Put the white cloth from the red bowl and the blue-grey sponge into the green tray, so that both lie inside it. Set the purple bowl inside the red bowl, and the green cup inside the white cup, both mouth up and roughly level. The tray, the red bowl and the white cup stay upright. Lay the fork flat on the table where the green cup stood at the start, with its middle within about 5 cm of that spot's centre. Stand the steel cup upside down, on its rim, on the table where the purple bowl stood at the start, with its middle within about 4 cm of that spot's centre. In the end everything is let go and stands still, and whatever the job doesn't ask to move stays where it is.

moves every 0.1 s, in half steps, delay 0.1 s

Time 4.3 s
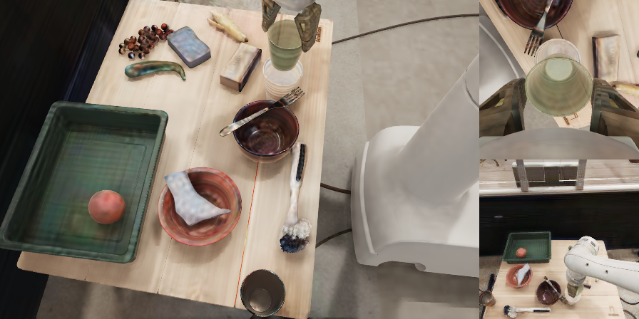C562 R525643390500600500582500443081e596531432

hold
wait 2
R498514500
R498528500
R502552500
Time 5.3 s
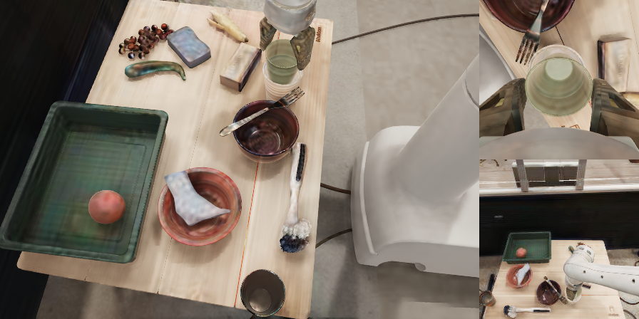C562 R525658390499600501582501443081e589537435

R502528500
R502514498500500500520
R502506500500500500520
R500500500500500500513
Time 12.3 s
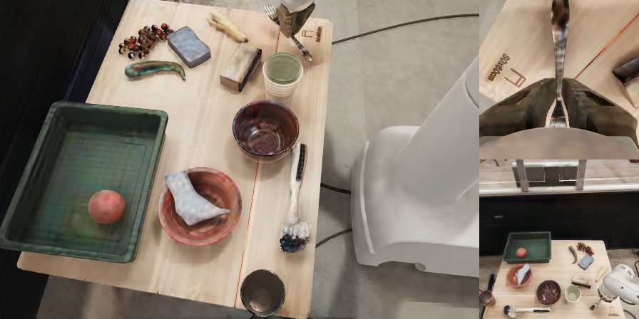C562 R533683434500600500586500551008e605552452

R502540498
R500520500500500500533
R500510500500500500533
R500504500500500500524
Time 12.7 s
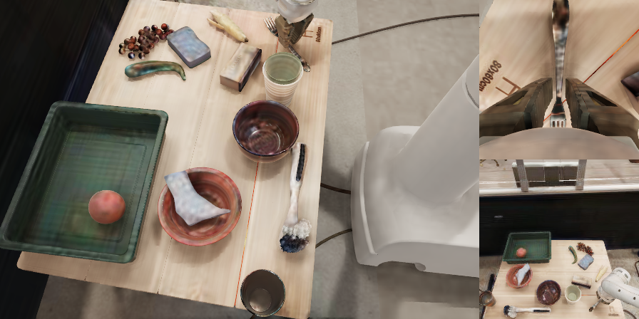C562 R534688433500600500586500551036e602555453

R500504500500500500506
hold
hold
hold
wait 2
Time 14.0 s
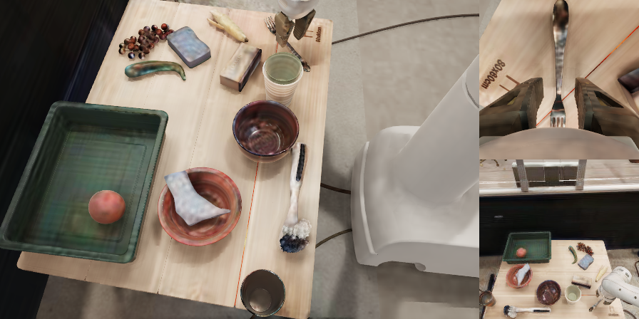C562 R534681432501600499586499551039e605550450

R478360479
R469360462
R449392425
R435422399
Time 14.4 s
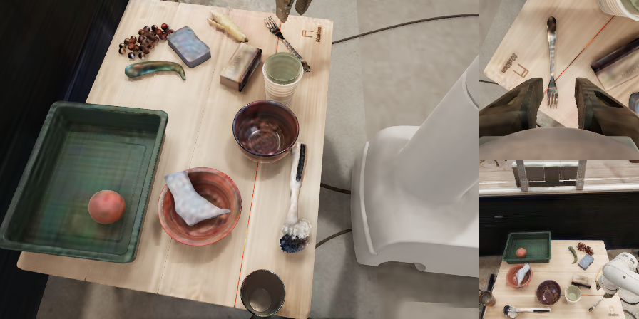C562 R529656425501600500587499549039e606540443

R426462374500496502507
R424488369500496502507
R425502364500494500507
R425506364498494500500
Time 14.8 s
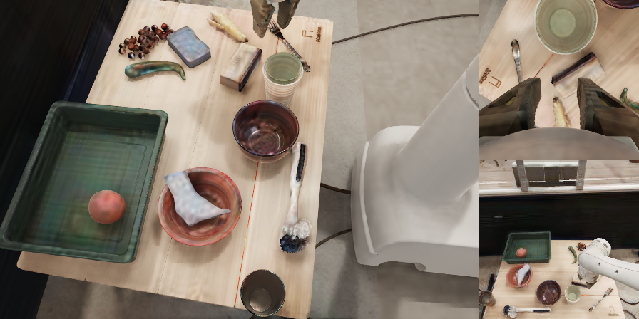C562 R513652398500600501587500549048e587540437

R424508362498494500505
R426508362
R428508360500494500505
R429510364
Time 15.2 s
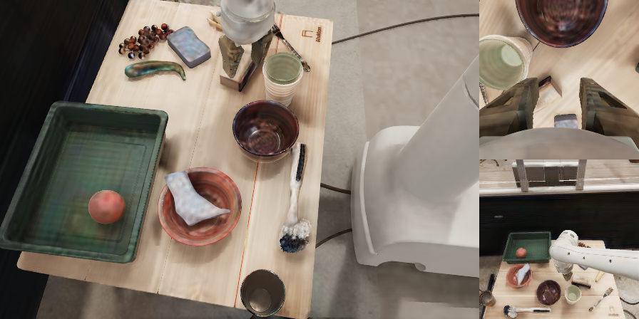C562 R500653375499600501587500550053e566545429

R429510364500496498505
R431510363
R431512363498496500505
R431512363
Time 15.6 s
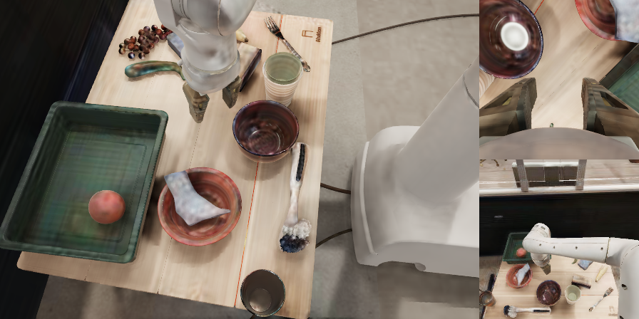C562 R483655346499600500586501551059e542553411

R434520371500496498505
R437530377
R459540422e445526424
R479544461e468514457
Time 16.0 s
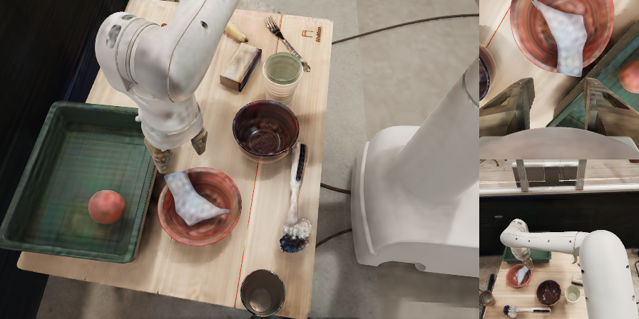C562 R473660327500600500586500552062e530559398

R490524491
R499508496
hold
hold
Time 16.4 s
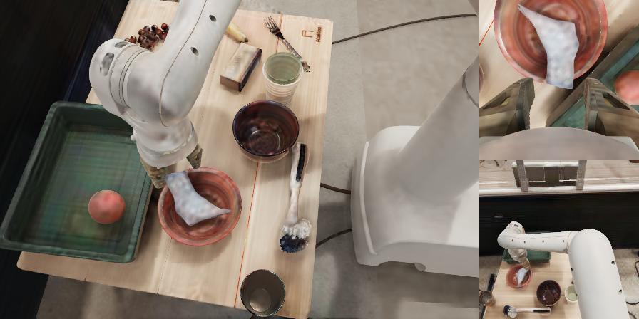C562 R472663327500600500585500552062e526561394

hold
R498514502
R497528505
R496544511
R496550513
R498542512
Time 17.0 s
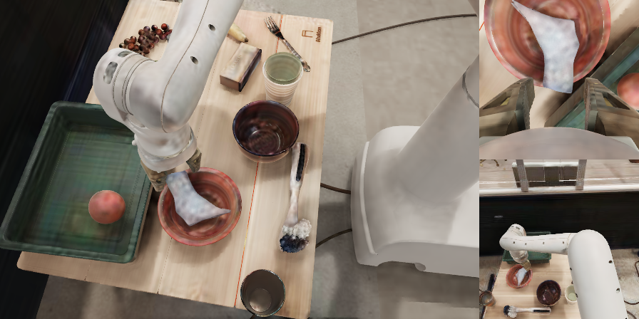C562 R471671328500600500585500552062e525564394

R498532511
R499516506500500500468
R501506504500500500468
R501500504500500500481
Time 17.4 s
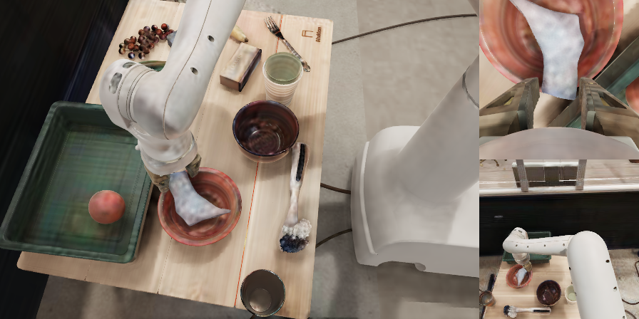C562 R471674328500600500585500552043e524566395

R498500502500502500488
R498500502500500500489
R500500502500500500489
R500482502
R500464502
R494428501
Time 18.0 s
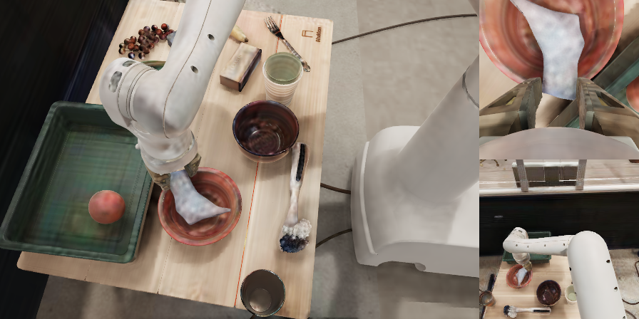C562 R471671329500600500585500552043e525564395

R488404498
R477418498
R473446498
R486476498e502482488
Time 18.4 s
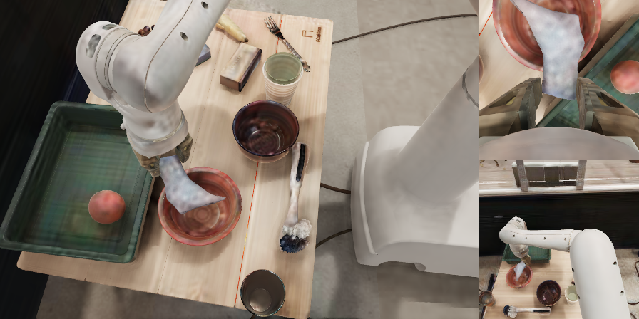C562 R468657329500600500585500552043e528559395

R496490499e503484491
R500496498
R500496498
hold
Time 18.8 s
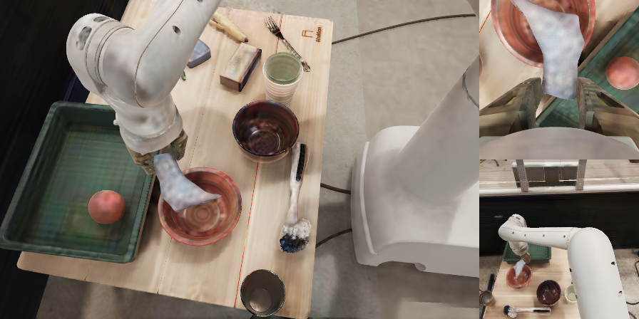C562 R467656329500600500585500552043e528557394

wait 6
R484498503496510501490
R470496505492520499490
R437496512481538497490
R412496521473554496490
R393496530471566497490
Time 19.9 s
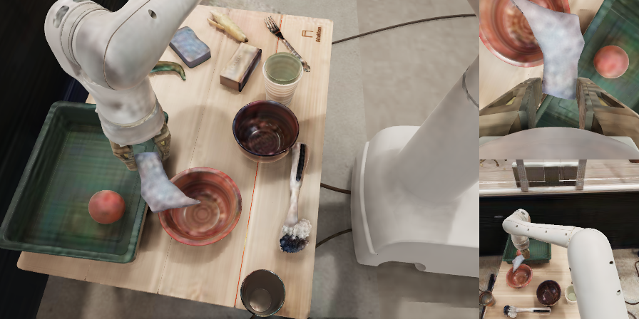C562 R455653330499599487596504528043e526561395

R389496530469568497490
R387506529467568497490
R388518531467570495490
R401560529473560494490
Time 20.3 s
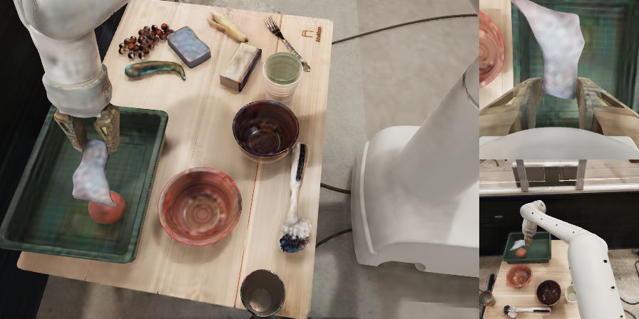C562 R432652334489594467597503477043e522572397

R415596524475552496490
R452622514485534496490
R478630512493516495490
R495606507497506496490
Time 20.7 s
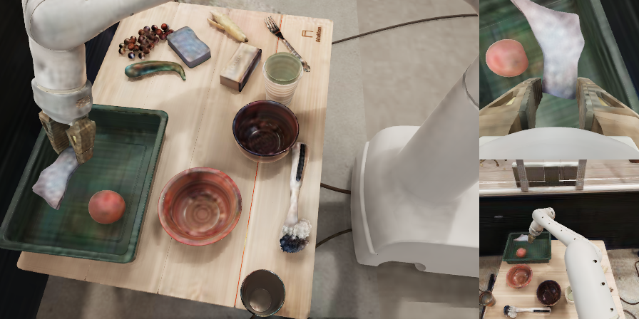C562 R419671338481589459589498453043e518586397

R500584502
R504556499
R502540502
R500520502500500500516
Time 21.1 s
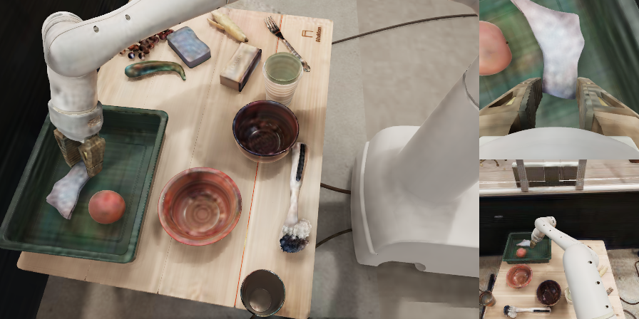C562 R419683338481589459588497453043e516594396

R500510500500500500516
R500504500500500500511
R500504500
R500504500
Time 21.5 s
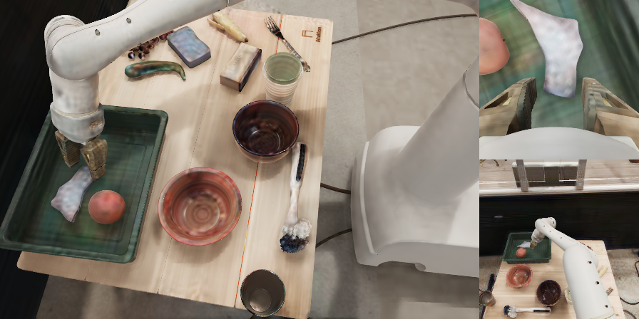C562 R419684338481589459588497453057e516595396

hold
hold
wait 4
R503482506
R506462511
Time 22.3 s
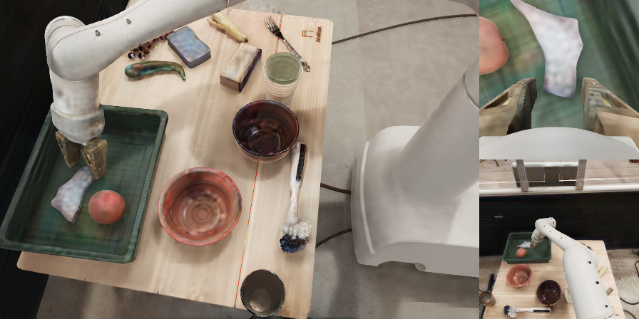C562 R419684338481589459588497453057e517593397

R513422530502498500500
R520394547502496502500
R531392580507484503500
R544408604511474502500
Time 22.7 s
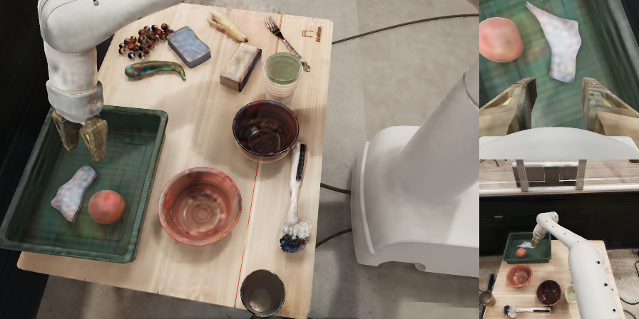C562 R424668346484590460591498460057e521585403

R553446623515468504508
R558476632517464505508
R563498637519462503509
R563506637521460503505
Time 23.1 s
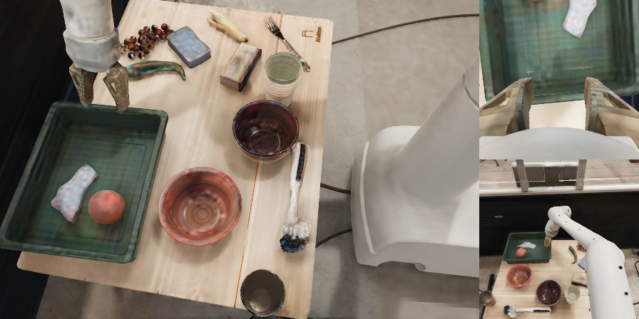C562 R436662370492594468599504487066e530576415

R565512637521458503507
R565512637521458503505
R566512639521460503507
R567512635521460503505
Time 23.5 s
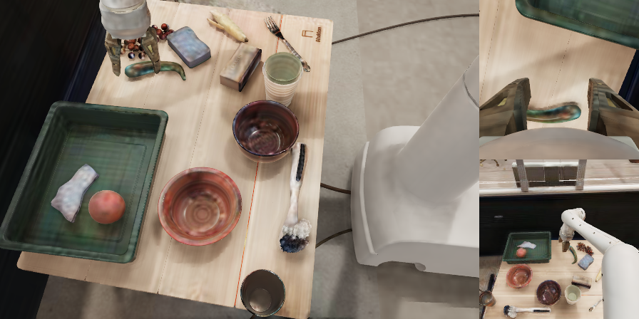C562 R450666399498598482596506526075e541571427

R567512637521460503507
R567514637520460501505
R564522629520462501507
R561530622519464503505
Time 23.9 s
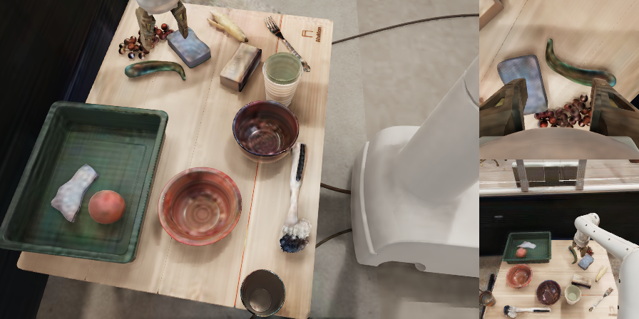C562 R462670424500600496583502555083e550568435

R542536580511480502500
R526536544506494499500
R511524514e498502502
R507512507
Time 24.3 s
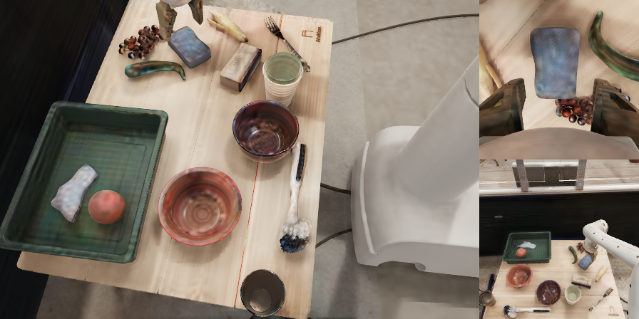C562 R467676432500600500580500560085e554568438

hold
hold
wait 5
R498516500
R496532501
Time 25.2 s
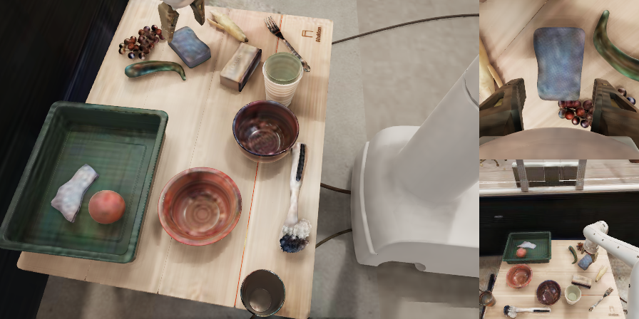C562 R467677432500600500580500561085e553569438

R498550500
R500558502
R502550502
R502536502
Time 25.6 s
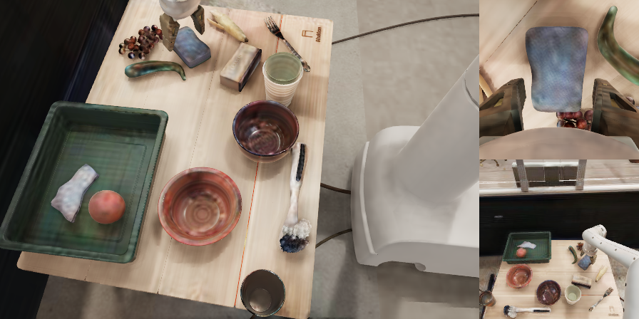C562 R467686432500600500579500561085e552573439

R500518500500500500465
R500508502500500500465
R500504502500500500479
R500504502500500500491
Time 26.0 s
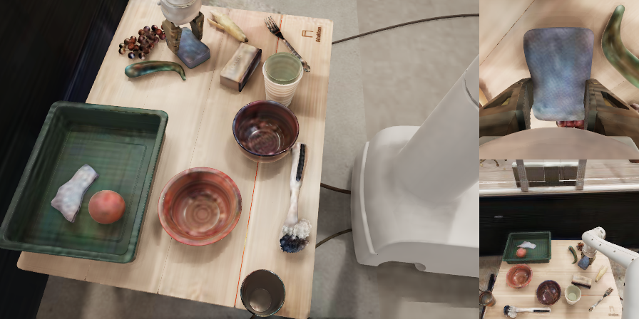C562 R466688432500600500579500561060e551574439

R500502502500500500491
R500502502500500500490
R509490494
R520478489
R526442484
R525412482
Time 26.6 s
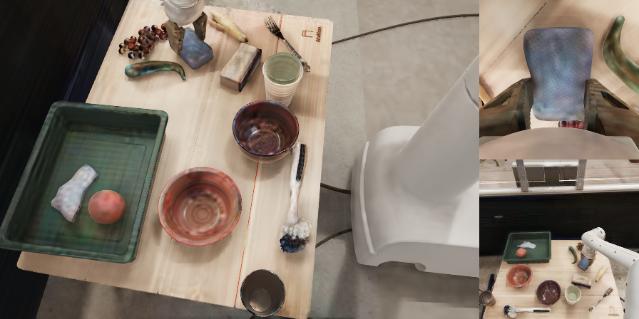C562 R470684430501600500579499561060e553570439

R508396472
R490394465
R482424463
R482452463
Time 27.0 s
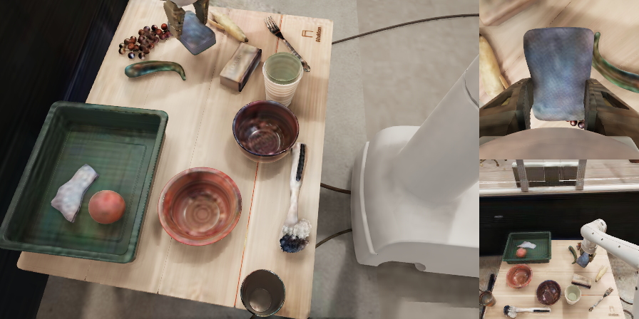C562 R470665424500600500580500561060e557561437

R492480477
R494490491
R499496496
R499496496
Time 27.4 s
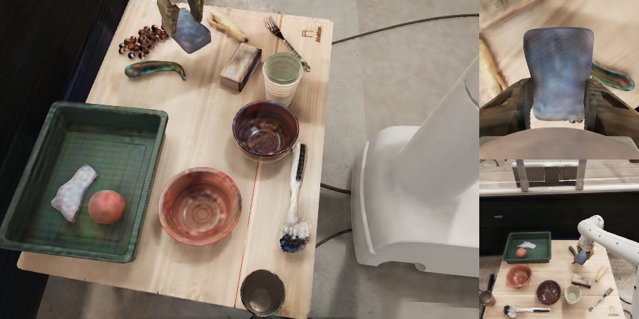C562 R469664422500600500579500561060e556559435

R499498496
R499498496
R500498498
R500498498
R502498498
R502498498
hold
R500498498
R500498498
R493492481500504500490
R484488464500506500490
R465478425498510500490
R452470394498514500490
R442466372500516500490
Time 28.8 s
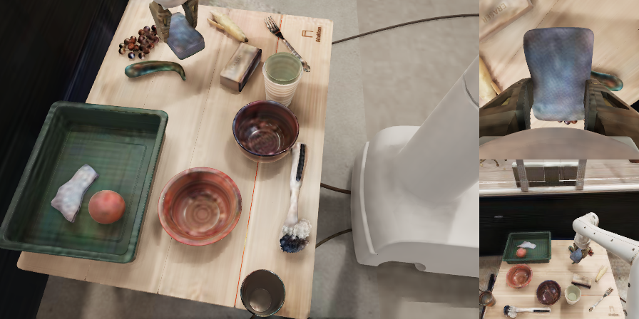C562 R464660410500600500585500553060e550559430

R439464366500516500490
R437464364500516502490
R440466368500516502490e432492410
R441470366500516500490e433494402
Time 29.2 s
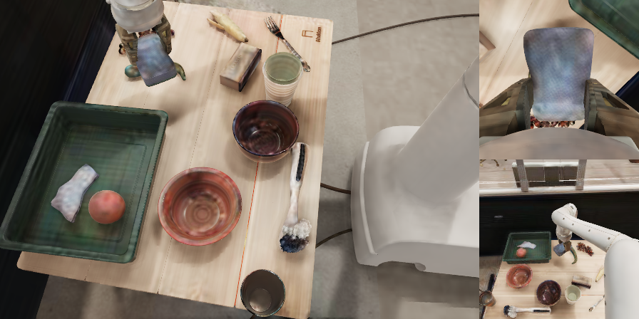C562 R452654385500600500592500540060e538559415

R437466366500516500490
R439486362500516500490
R443510364500518500490
R460564393500512498490
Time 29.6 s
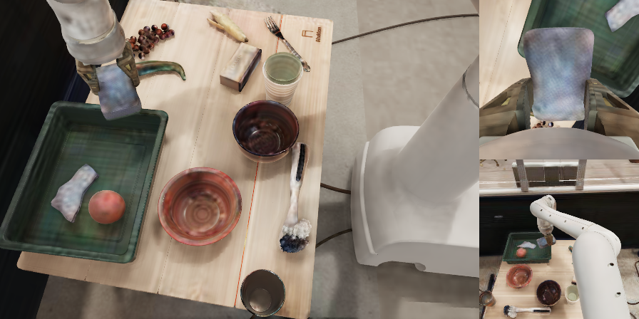C562 R438651357499600500597501525060e524564396

R473608423500506498490e450552433
R489634469e463552461
R498634490
R506610501
